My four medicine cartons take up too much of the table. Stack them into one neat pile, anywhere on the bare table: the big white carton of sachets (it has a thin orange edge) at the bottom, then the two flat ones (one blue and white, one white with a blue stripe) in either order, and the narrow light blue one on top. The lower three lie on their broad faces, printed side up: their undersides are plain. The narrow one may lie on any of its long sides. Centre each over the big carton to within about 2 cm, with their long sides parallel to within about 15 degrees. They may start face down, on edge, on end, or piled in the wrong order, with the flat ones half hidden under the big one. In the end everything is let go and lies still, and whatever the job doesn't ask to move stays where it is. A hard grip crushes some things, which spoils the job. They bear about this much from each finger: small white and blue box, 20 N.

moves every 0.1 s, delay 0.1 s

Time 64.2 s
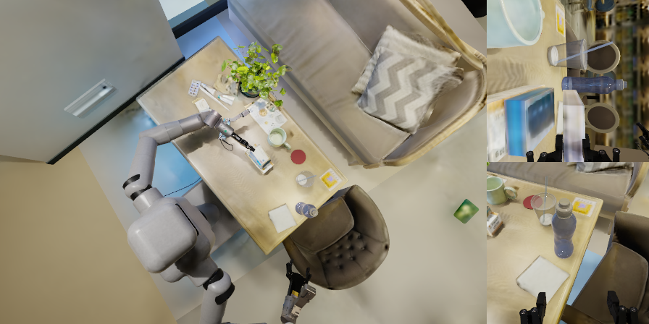C583 R564768169536559572589500455071e469759102 L517808301580526446517404480022e396771306

L501511498e505496503
L501510500e504493506
L499510502
L499507502
L500503500500500500514
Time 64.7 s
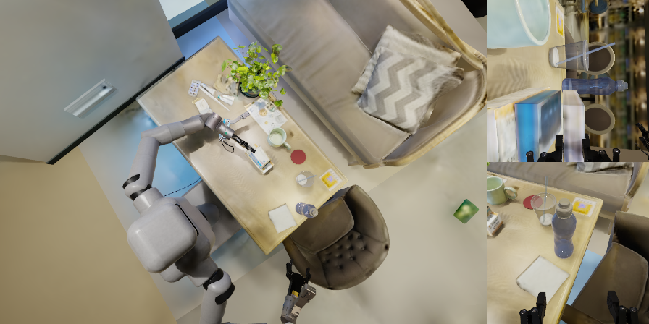C583 R564768169536559572589500455071e469759102 L518813301581523446516403482022e398771306

L501501500500500500505
hold
hold
hold
hold
